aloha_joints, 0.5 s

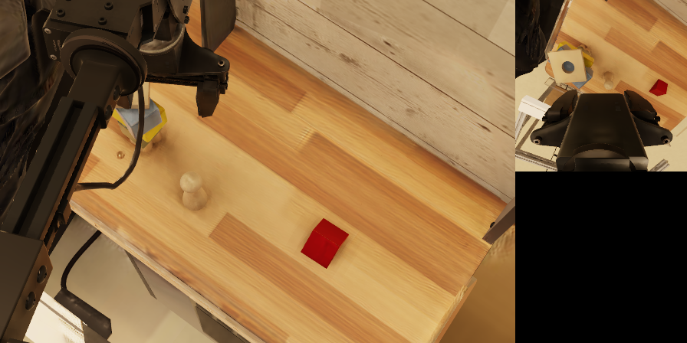R joints 22 -3 16 1 79 -8, 252 110 169, -5 -2 -100, 50 -86 -1, 56. Camera 74 -109 767, 27 19 -94, 59 -81 0
[0.392, -0.044, 0.283, 0.021, 1.379, -0.145, 1.00]

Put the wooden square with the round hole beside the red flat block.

[0.507, 0.018, 0.257, 0.027, 1.303, -0.111, 1.00]
